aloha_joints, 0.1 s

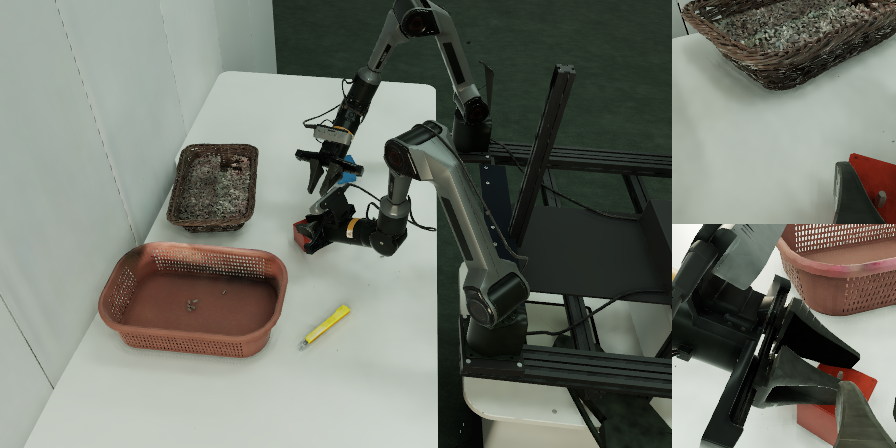R joints 14 117 -47 -70 -54 25, 346 -46 116, 29 87 -40, 95 -32 -2, 22. L joints -46 131 -42 -18 -64 3, 364 13 61, 81 -46 -36, -49 -87 0, 30. Camera 215 966 968, 6 -73 -69, -100 -9 1
[-0.802, 2.281, -0.740, -0.308, -1.113, 0.058, 0.30, 0.253, 2.037, -0.822, -1.229, -0.948, 0.432, 0.22]

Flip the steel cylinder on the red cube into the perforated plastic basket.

[-0.809, 2.286, -0.741, -0.326, -1.122, 0.062, 0.25, 0.252, 2.034, -0.827, -1.233, -0.948, 0.436, 0.23]
